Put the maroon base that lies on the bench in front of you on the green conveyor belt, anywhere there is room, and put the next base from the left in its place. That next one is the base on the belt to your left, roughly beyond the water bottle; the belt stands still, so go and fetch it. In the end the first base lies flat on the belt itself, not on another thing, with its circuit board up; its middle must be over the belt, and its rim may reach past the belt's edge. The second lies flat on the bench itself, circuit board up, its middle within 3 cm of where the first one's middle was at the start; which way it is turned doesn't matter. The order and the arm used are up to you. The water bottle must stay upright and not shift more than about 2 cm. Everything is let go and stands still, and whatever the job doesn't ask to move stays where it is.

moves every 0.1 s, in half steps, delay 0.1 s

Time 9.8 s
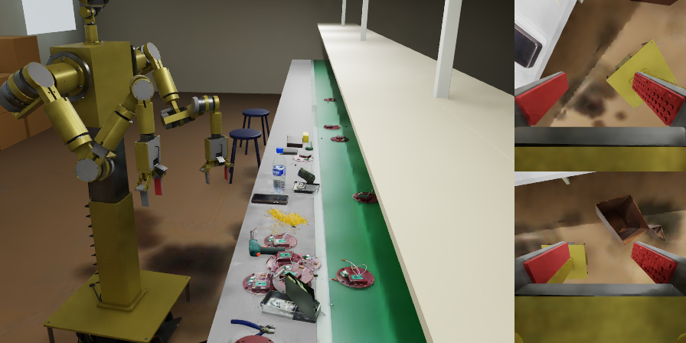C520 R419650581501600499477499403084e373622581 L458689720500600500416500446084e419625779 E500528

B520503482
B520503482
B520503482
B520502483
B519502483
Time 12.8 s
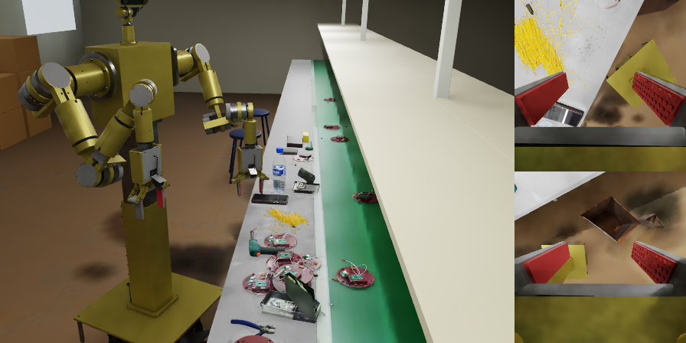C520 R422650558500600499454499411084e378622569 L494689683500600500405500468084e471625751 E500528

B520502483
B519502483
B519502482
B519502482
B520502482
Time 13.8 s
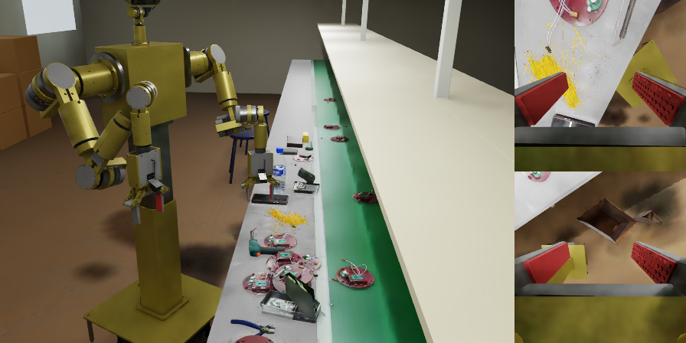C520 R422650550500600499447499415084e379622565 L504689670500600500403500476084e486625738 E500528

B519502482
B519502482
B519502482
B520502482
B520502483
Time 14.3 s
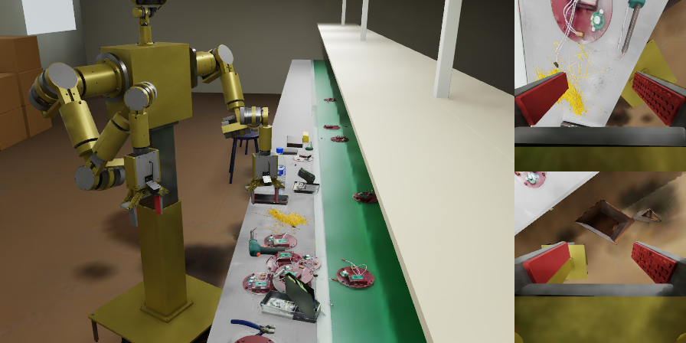C520 R422650546500600499443499418084e379622563 L509689662500600500402500481084e494625731 E500528

B520502483
B520502483
B520502483
B519502482
B519503482
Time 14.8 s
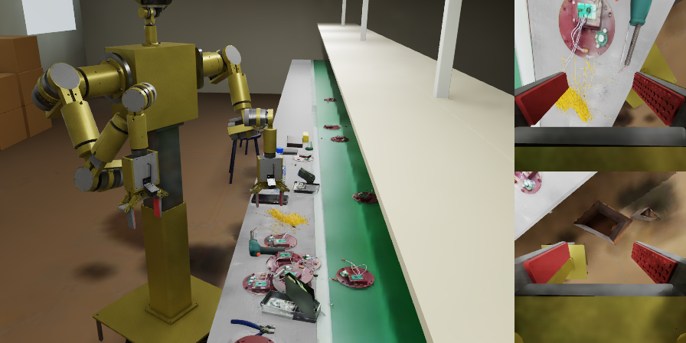C520 R422650543500600499440499420084e380622561 L513689655500600500401500484084e501625725 E500528

B519503482
B520503482
B520502483
B520502483
B520502483
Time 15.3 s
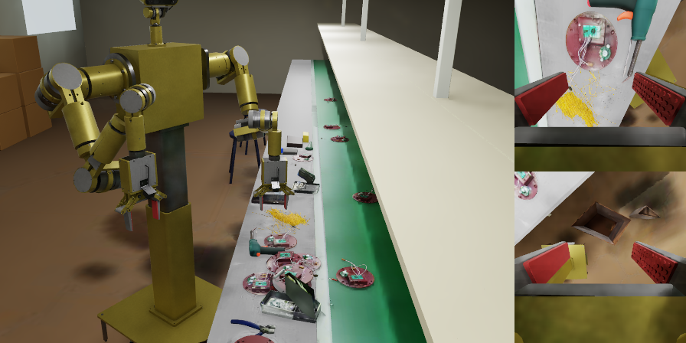C520 R421650539500600499436499423084e380622559 L517689647500600500401500489084e508625717 E500528

B520502482
B520502482
B520502482
B519503483
B519503483
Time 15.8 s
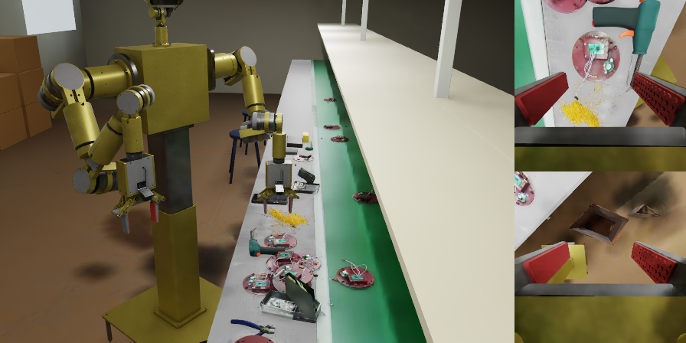C520 R420650535500600499434499425084e380622557 L520689640500600500400500492084e514625710 E500528

B519503483
B519502482
B520502482
B515502487
B510501492
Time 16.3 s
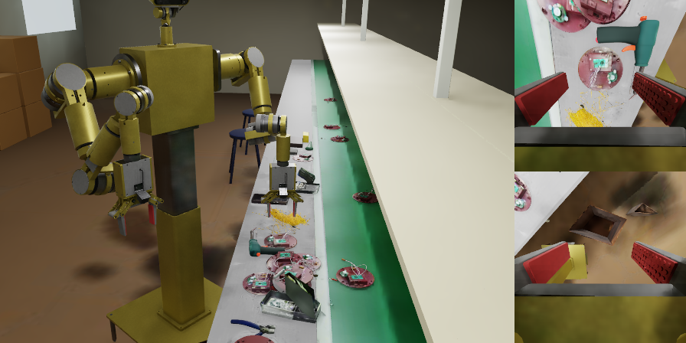C520 R419650532500600499430499428084e380622555 L524689631500600500400500497084e520625703 E500528

B505501495
hold
hold
hold
hold
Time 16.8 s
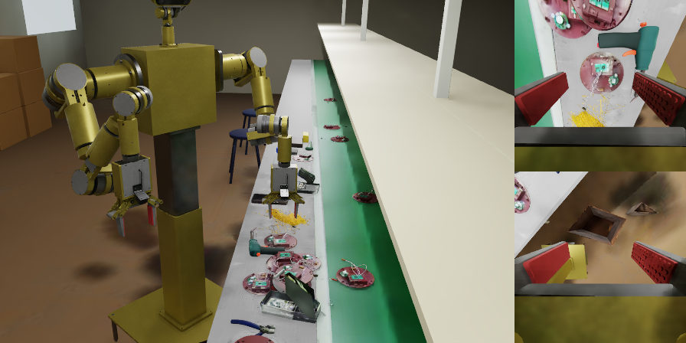C520 R419650531500600499430499429084e380622555 L524689630500600500400500498084e522625701 E500528

hold
L497516500
L497534500
L496552501
L496566501e518504516
L497554503501498501500e524498513
L503536506
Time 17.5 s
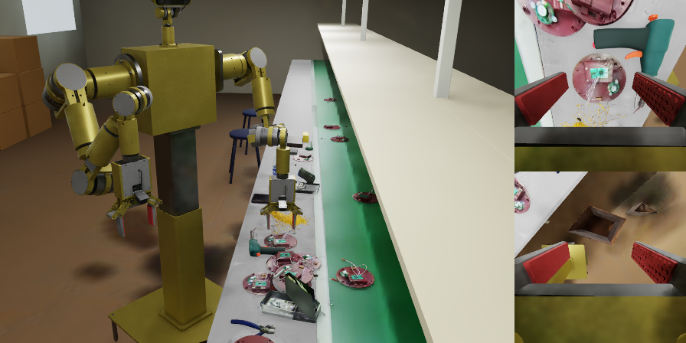C520 R419650531500600499430499429084e380622555 L523702630500600501400500497084e523627703 E500528

L500516500
hold
hold
hold
L497512503500500500493
L497526503500500500493
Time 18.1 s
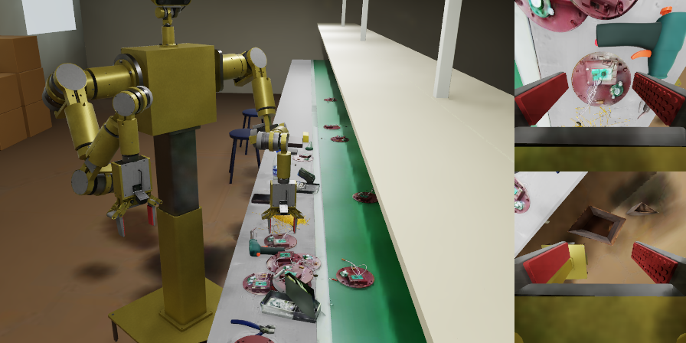C520 R419650531500600499430499429084e380622555 L523704630499600500400499496083e524627704 E500528

L497532503500500500494
L497530503
L497526500
L499522501
L500510500500502500460e508498503
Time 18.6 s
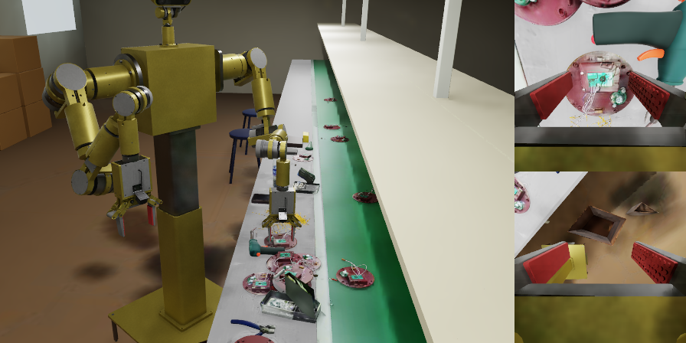C520 R419650531500600499430499429084e380622555 L523711630499600500400499496075e523628705 E500528

L500502500500502500460e510496502
L501500501500500500469
L500500500500500500480
L500498500500500500480
L500498500500500500480
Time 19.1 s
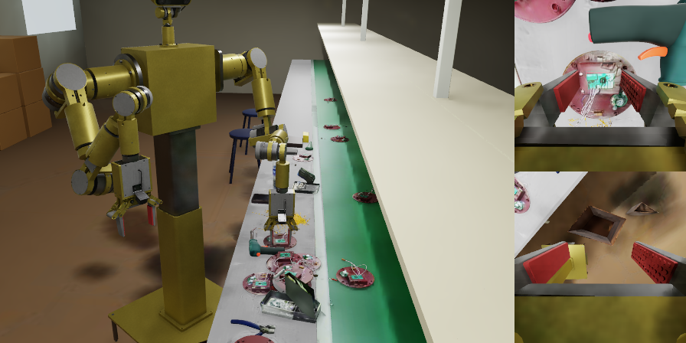C520 R419650531500600499430499429084e380622555 L522713630499600500400499497056e523628705 E500528

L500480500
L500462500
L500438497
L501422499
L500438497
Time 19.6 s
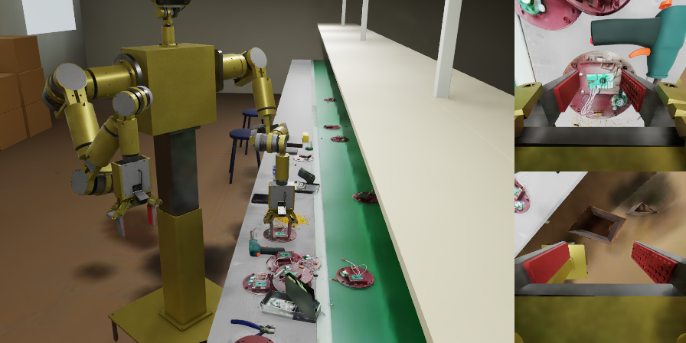C520 R419650531500600499430499429084e380622555 L522703630499600500400499498056e524627704 E500528

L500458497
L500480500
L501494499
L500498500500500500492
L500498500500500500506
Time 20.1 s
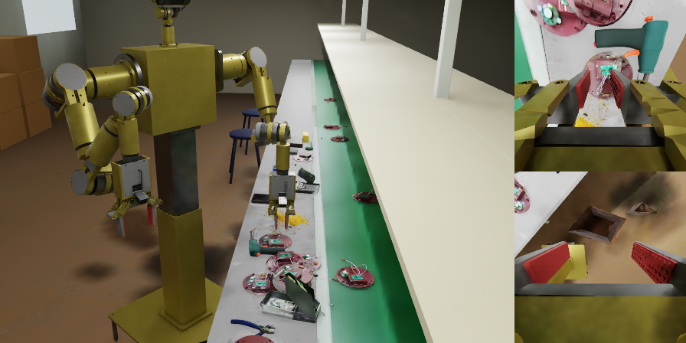C520 R419650531500600499430499429084e380622555 L523696630500600500400500498030e526625703 E500528

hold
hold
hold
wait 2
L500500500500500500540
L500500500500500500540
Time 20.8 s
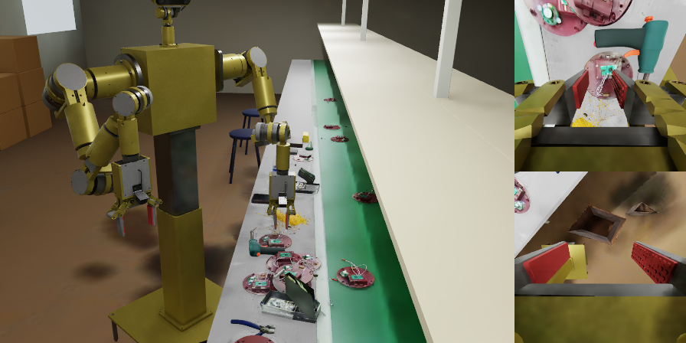C520 R419650531500600499430499429084e380622555 L522696630500600500400500498038e526625703 E500528

L500500500500500500539
L500500500500500500520
L500500500500500500509
hold
hold
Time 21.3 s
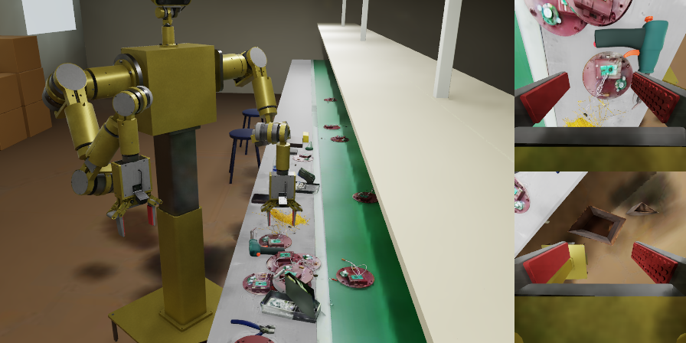C520 R419650531500600499430499429084e380622555 L522696630499600500400500498081e526625703 E500528

hold
L492518500500500500491
L483538500500498500491
L479550501500498500493
L479554501
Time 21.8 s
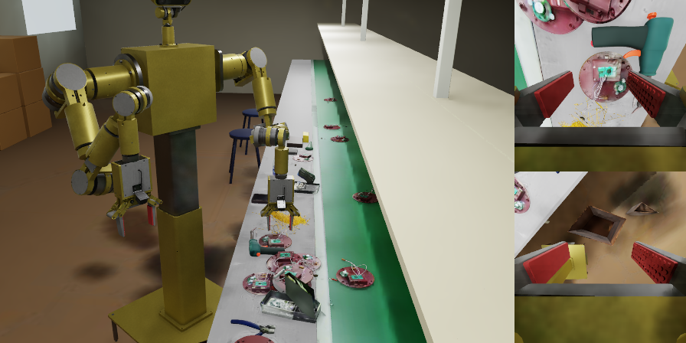C520 R419650531500600499430499429084e380622555 L521701630500600500400500496071e524626704 E500528

L486544503
L494534503
L499528501
L500526500
L500516500501498499464
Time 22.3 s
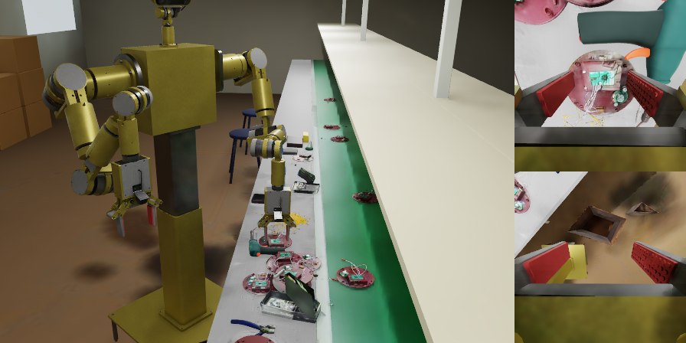C520 R419650531500600499430499429084e380622555 L519711630500600500400500496071e522629705 E500528

L500504503501498499464
L499498501500500500472
L497498500500502500480
L500496500500500500480
L501498499500500500480
L507494507
L514488514
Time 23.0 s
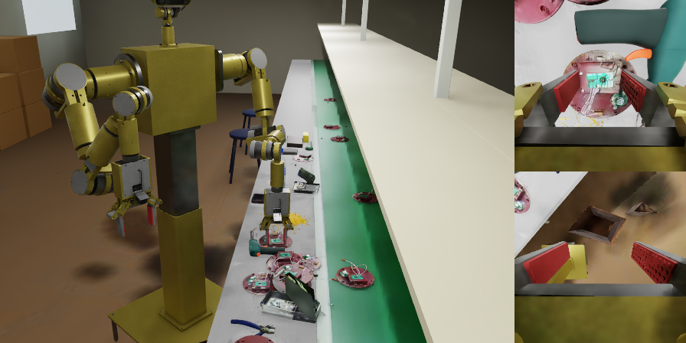C520 R419650531500600499430499429084e380622555 L518712630500600500400500495056e521629705 E500528

L517472517
L515458516
L513444510
L511432509
L508444503
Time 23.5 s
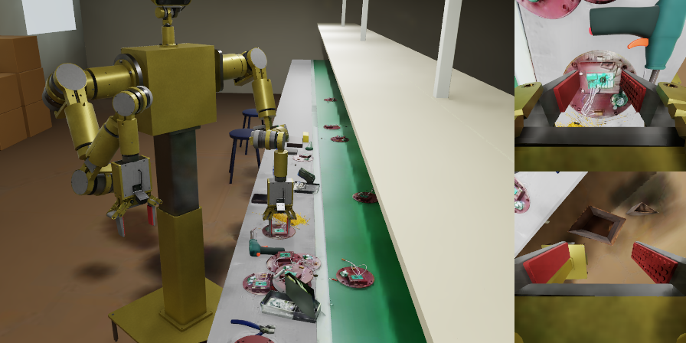C520 R419650531500600499430499429084e380622555 L522700634500600501400500496056e525629707 E500528

L506464503
L503482503
L501494499
hold
hold
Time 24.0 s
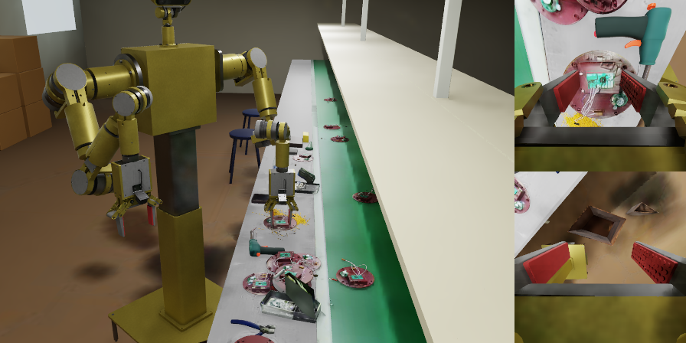C520 R419650531500600499430499429084e380622555 L522695634500600500400500496056e527627707 E500528

hold
L520500511
L539498520
L572498536500504500490
L597498548
L614498556500502500490
L620498559500504500490
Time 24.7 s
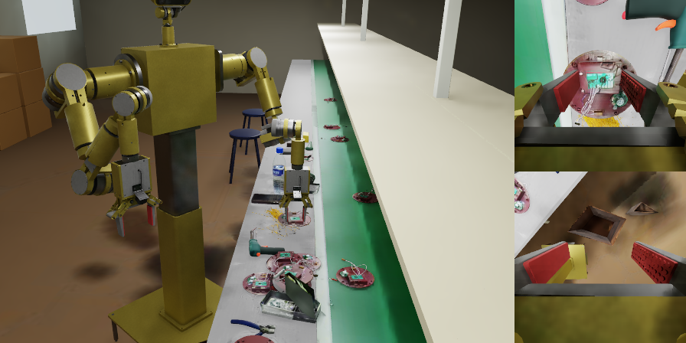C520 R419650531500600499430499429084e379622555 L539695643499600501400499499056e535627715 E500528

L621498560
L621498560500502500490
L621498560500504500490
L623496562499504499490
L623496562e534476537
